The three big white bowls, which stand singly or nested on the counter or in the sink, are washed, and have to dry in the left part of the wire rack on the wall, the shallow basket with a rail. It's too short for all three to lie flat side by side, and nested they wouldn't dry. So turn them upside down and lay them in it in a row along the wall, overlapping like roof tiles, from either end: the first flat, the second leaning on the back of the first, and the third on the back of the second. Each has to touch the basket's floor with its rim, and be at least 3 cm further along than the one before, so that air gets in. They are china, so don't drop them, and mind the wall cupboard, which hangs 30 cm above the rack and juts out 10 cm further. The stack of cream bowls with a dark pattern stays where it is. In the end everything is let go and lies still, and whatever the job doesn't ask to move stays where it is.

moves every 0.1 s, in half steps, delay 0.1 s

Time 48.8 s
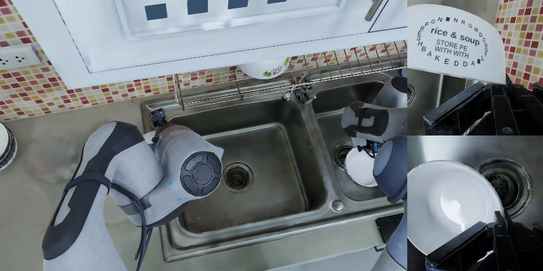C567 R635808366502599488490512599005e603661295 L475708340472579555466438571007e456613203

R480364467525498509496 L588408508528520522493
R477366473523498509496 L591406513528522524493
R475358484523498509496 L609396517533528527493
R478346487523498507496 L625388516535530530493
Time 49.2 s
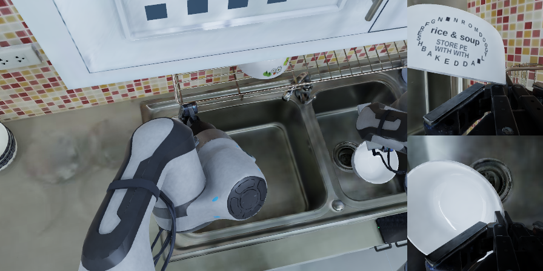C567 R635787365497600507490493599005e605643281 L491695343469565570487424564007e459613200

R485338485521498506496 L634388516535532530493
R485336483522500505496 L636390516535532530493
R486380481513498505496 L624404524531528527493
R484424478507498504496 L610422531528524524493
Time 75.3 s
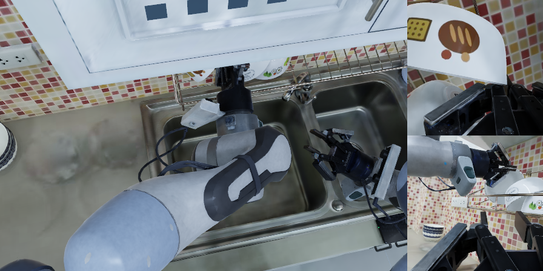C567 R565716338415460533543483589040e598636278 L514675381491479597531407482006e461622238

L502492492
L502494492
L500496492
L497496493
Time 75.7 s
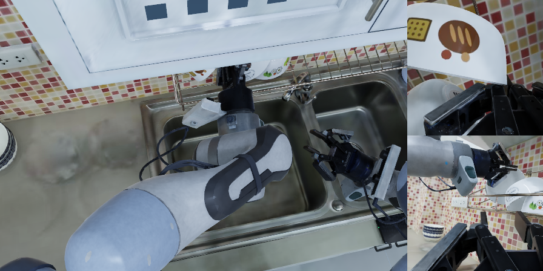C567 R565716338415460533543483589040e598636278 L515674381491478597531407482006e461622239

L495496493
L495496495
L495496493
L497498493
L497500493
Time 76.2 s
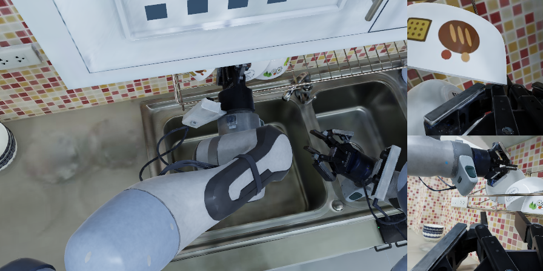C567 R565716338415460534543484589040e598636278 L515674381491478597531407482006e461622238

L497502493
L497502495
L498502498
hold
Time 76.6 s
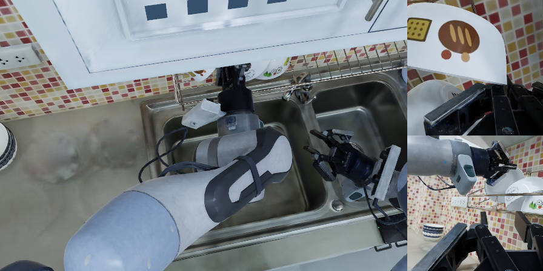C567 R565716338415460534543483589040e598636278 L514674380491478597532407482006e461621238

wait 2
L491510512
L485518523
L479528532
L482538539
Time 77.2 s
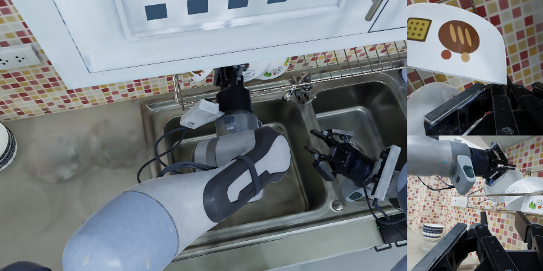C567 R565716338415460534543483589040e598636278 L513674381491478597532407482006e460621238

L489546534
L498548530
L505538526
L508530520
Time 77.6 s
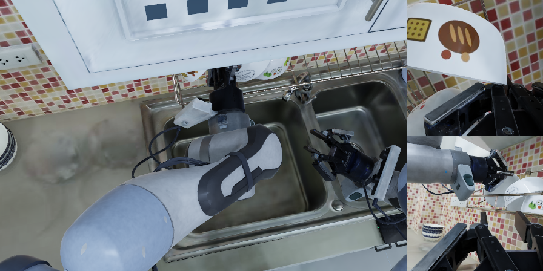C567 R565716338415460534543483589040e598636278 L510678383491479597533407483006e460622240

L508520520
L508512518
L510510519
L510508519
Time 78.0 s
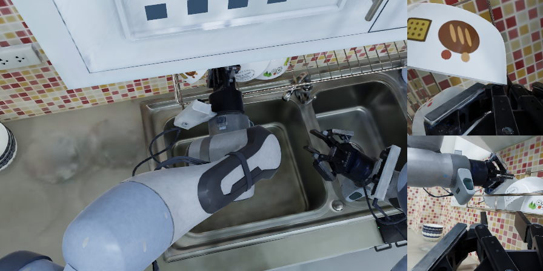C567 R565716338415460534543483589040e598636278 L510680383491479597533407483006e460623241

L516502512500506482517
L522496505495510464517
L522490501491514453534
L524484495488516448523
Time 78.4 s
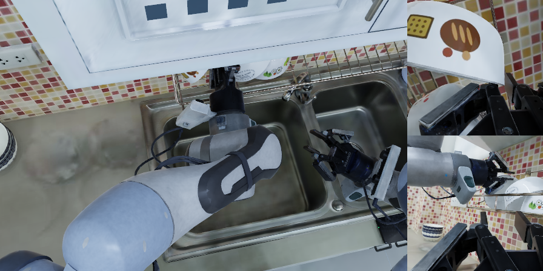C567 R565716338415460534543483589040e598636278 L511680383492480598524405482020e460623241

L512480492485514446534
L502478490485512446523
L495478493483512445534
L493482496483514445523
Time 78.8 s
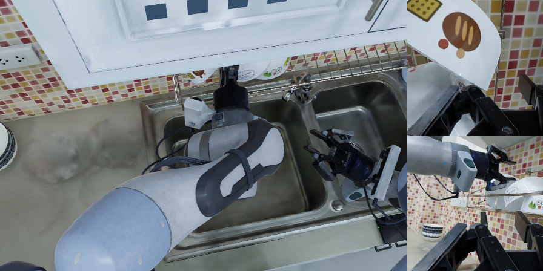C567 R565716338415460534543483589040e598636278 L513677382496486599498401486054e459621237

L488488499483514443529
L487492501483512443517
L490504500485514446512
L495512497485514446500
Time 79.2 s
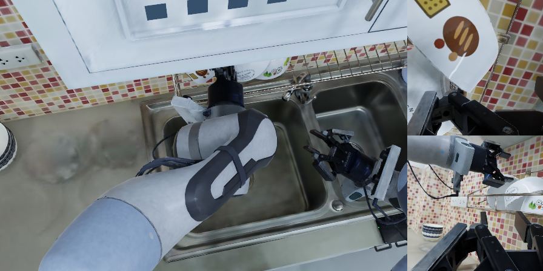C567 R565716338415460534543483589040e598636278 L512675382500493600470405494086e458619233

L526504485483512454500
L555494473480506461500
L579482464476504466500
L572478468479502475500
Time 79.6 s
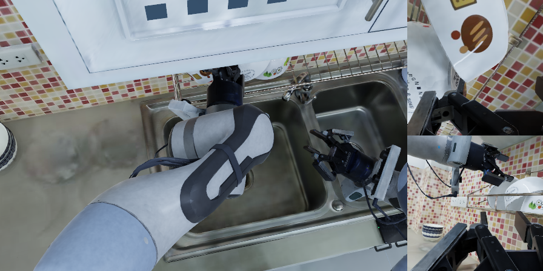C567 R565716338415460534543483589040e598636278 L514676380504501600450414503086e458618231

L548476449487502485500
L518478432491500492500
L500484414495498497500
L485486397486498499500
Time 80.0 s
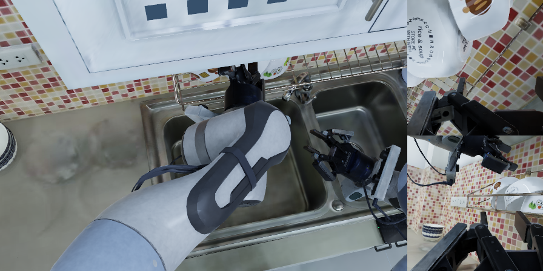C567 R565716338415460534543483589040e598636278 L522672374505506600443418508086e459617225

L476484391480498500500
L471480396476498499500
L469478422482498500500
L468482436484496501500
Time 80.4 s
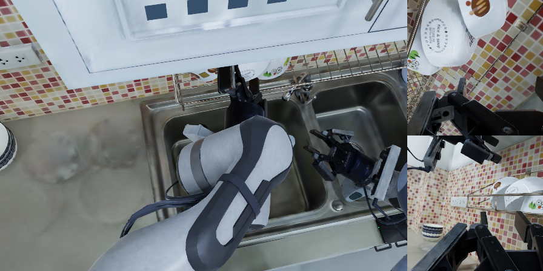C567 R565716338415460534543483589040e598636278 L521670361506515599443419516086e461614212

L470492447484496499500
L475498454484498499500
L478498459486498499500
L481494465488498499500
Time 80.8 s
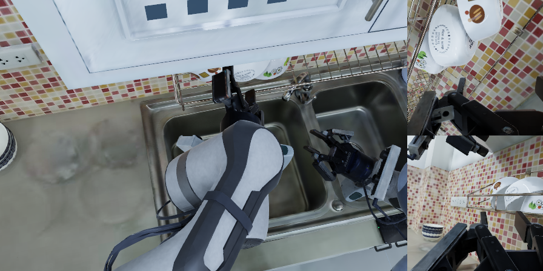C567 R565716338415460534543483589040e598636278 L519669353505522597444420521086e462614202

L484494468490498500500
L486492470490500498500
L486492470490500498500
L485492472490500498500
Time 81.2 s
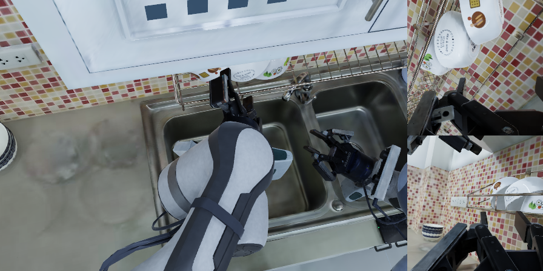C567 R565716338415460534543483589040e598636278 L517669350505526596444421524086e462614198

L487492475492498498500
L490492481
L491492486
L494494489
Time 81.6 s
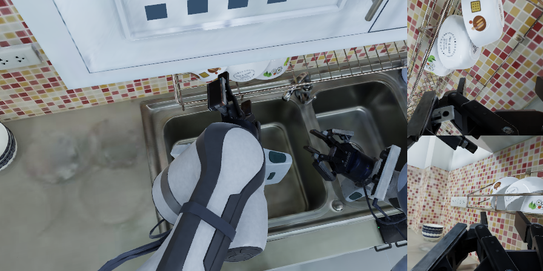C567 R565716338415460534543483589040e598636278 L516668347504529596444421526086e462614195

L494494491
L495494493
L495494493
L495494493
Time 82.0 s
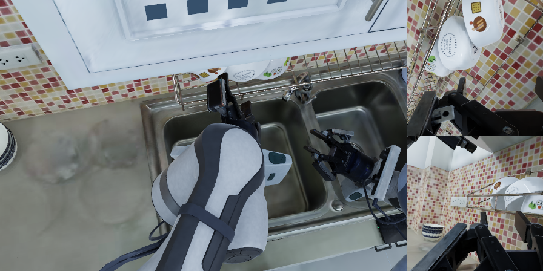C567 R565716338415460534543483589040e598636278 L516668347504530595444422527086e462614195

L495494495
L497498495
hold
hold
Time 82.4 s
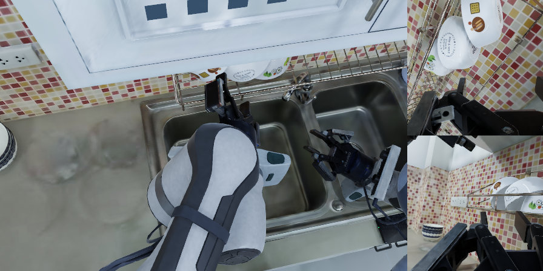C567 R565716338415460534543483589040e598636278 L515667346504530595443422527086e462614193

hold
hold
hold
L504500503
L504500503
L504500503
L504500503
L504500503
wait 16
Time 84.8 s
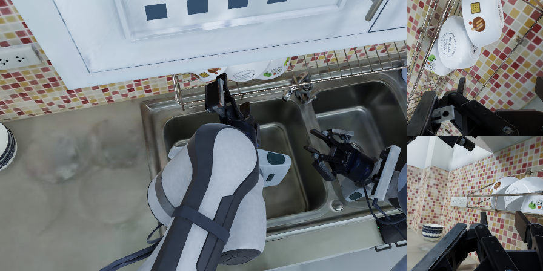C567 R565716338415460534543483589040e598636278 L516668346504530595443422527086e462614193

done
